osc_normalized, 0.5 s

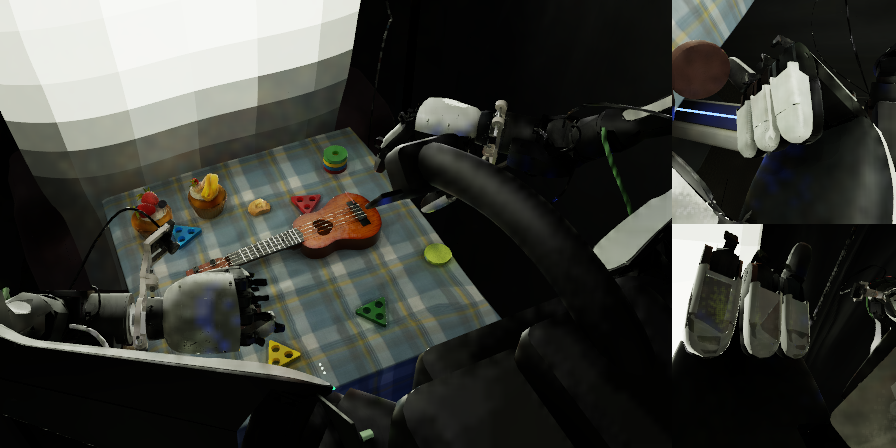R 398 -164 148, -19 81 -55, -85 -41 -31, 72, tips 39 123 72, 43 27 87, 26 79 3, 39 82 -12, 57 74 -22. L 283 135 124, 17 -46 -87, -51 -80 32, 43, tips 23 -106 82, 23 -42 88, 19 -76 14, 35 -75 4, 52 -75 -7. Camera -245 248 857, 62 -29 -73, -42 -91 0

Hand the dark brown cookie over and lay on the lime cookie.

[-0.008, 0.195, 0.037, 0.309, 0.105, 0.079, -0.49, 0.000, 0.000, 0.000, 0.000, 0.000, 0.000, 0.000, 0.000, 0.000, 0.000, 0.000, 0.000, 0.000, 0.000, 0.000, 0.128, -0.280, 0.113, -0.295, -0.054, 0.149, 0.21, 0.000, 0.000, 0.000, 0.000, 0.000, 0.000, 0.000, 0.000, 0.000, 0.000, 0.000, 0.000, 0.000, 0.000, 0.000]
